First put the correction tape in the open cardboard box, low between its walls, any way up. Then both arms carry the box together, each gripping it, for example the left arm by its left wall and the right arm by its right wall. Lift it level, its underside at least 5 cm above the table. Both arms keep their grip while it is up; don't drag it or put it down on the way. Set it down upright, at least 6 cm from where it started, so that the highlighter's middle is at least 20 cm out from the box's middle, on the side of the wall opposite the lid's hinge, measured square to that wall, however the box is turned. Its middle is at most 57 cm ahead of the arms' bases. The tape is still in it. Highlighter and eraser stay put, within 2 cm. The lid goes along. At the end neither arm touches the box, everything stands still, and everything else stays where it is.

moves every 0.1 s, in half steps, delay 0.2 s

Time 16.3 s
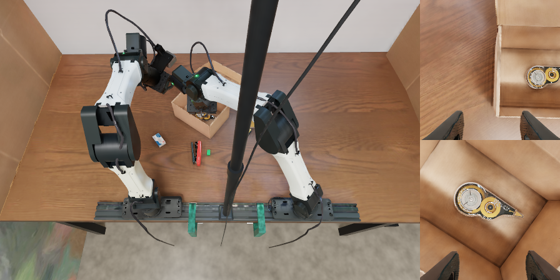C562 R495697385511592537599494486047 L464679406535584540580496440043

R539456488532572504500 L514572501488500505500
R527460498528556505500 L508564494487498503500
R515464506524536506500 L502544490488498502500
R505468512519520504500 L500534487490498501500
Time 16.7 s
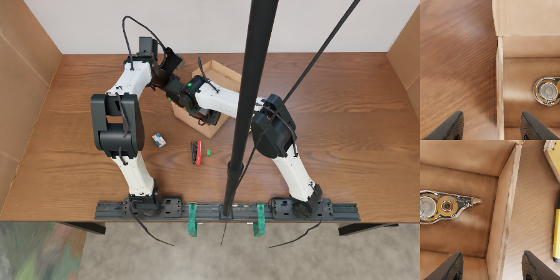C562 R503696379529588538586493449043 L468687410534585539578498438043

R502472512514510504500 L498528488493498501500
R501472510511506501500 L497526487493498501500
R501474510508502501500 L498526486493498501500
R501474510508502501500 L498526486490498501500
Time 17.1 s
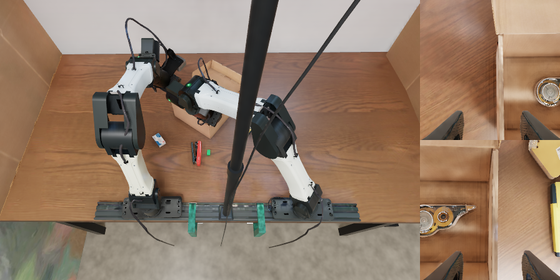C562 R504695379531587539582497442043 L468688410534585539578498438043

R499478508507500499500 L498520488493498501500
R500484506 L499512493
R500488503 L499508493
R500494500 L500504497
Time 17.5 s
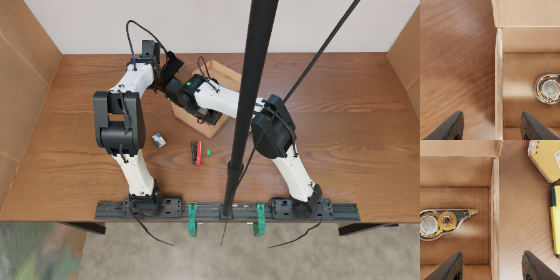C562 R504692381531585542581499441043 L468691408533587537579496438043

hold
hold
hold
hold
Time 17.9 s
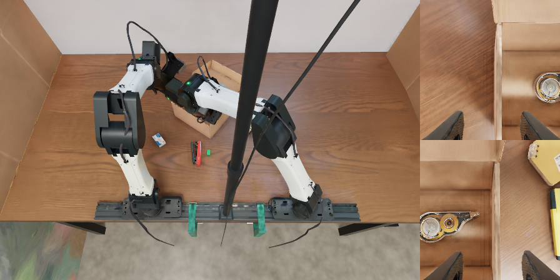C562 R504692381532585542581499442043 L468691408533587537579496439043

R507512505500502503500 L508514504
R513524510 L515526508
R523542515497504500500 L520540514
R531548515 L518544519
R534546518 L516540518
R531544515 L511532517
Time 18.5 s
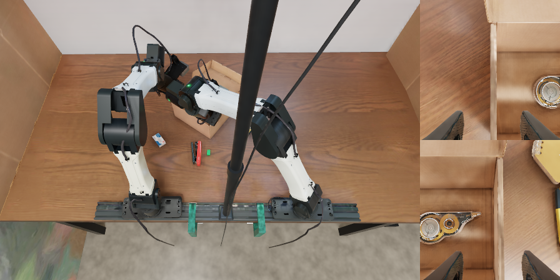C562 R504696382531585543580500441043 L471697410533587536578495438043

R526536512 L509524516
R522530510 L506518516
R522530508 L506514513
R521530506 L506510513
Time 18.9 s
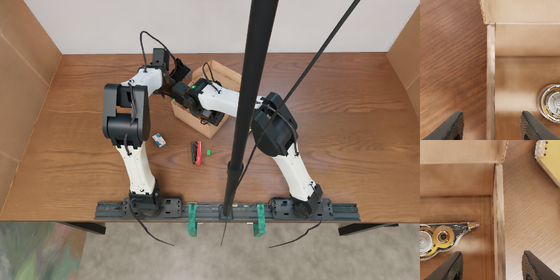C562 R507701385531585542580500440043 L472703412533588535578495438043

R519526504 L505506512
R519526504 L502506512
R519530504 L503508513
R521532503 L503508513
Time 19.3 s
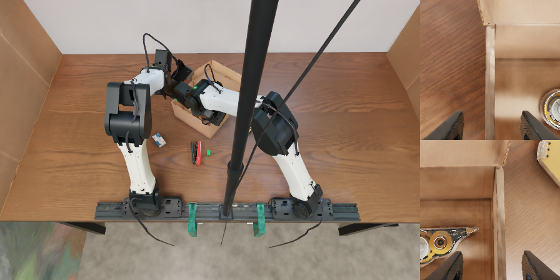C562 R507702386531585543580501440043 L473705412533588535579495438043

R520526502495500497500 L503504510
R517522501 L502498509
R516520500 L499494508
R516520500 L499494508
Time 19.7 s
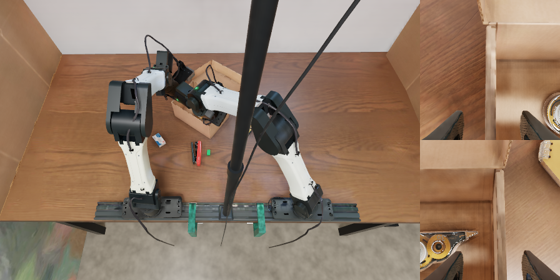C562 R508703387531585543580501440043 L474707413533588535579495438043

R516520500 L499494508
R514520498 L500496506
R512516498 L500496506
R506510498 L498498504
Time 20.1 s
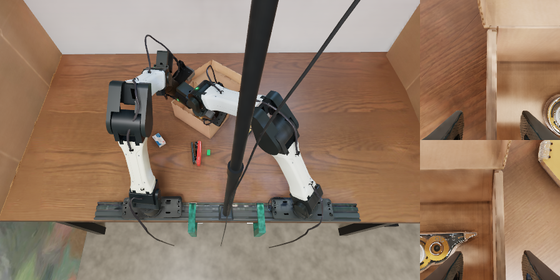C562 R509705387532585542580500440043 L474706414533587536579495438043

R502508499 L500498503
R499504498
hold
hold
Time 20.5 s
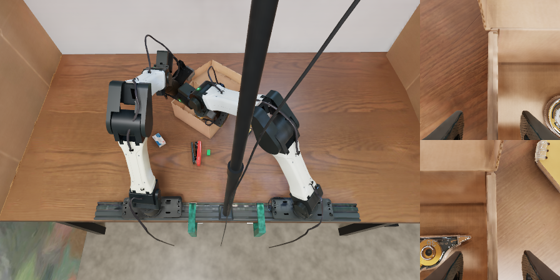C562 R510706387532585541580498440043 L474706414533587536579495438043

hold
hold
R500502500500500500460 L500498503500498500460
R500502500502500499460 L500498503500498500460
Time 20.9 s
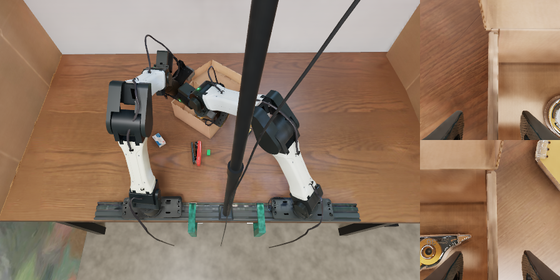C562 R510706386532585541580499440043 L474706414533587536579496438043

R500502500502500499481 L500498503500498500482
R502502499500500500495 L498498501500498500495
R502502499500500500495 L500498503500498500495
R502502499499500498495 L500498503500498500495
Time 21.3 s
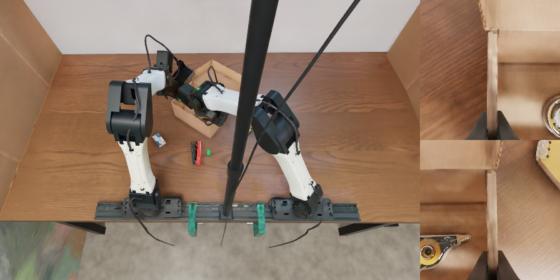C562 R510706387532585541580499440006 L474706414533587536579496439006

R502490499 L500486503
R502480499 L500476503
R498454501 L500450503
R500428503 L501424504
R499408508507500499495 L502400509506500498495
R499396514510500499495 L502384514512500498495
R499406514511500501495 L502388514516500497495
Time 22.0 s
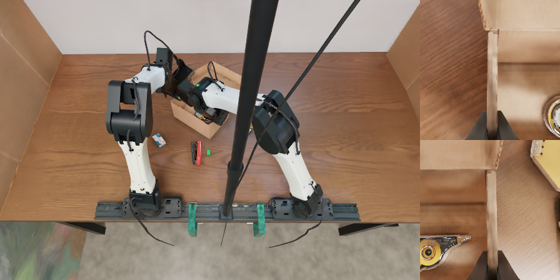C562 R510701385532587537580496440006 L474703412532590530579492439006

R497418515514500501495 L502400514517498499495
R496442511513500502495 L499424511514498498495
R496456511511500504495 L499438508514498498495
R498462510510500502495 L500446506512498498495
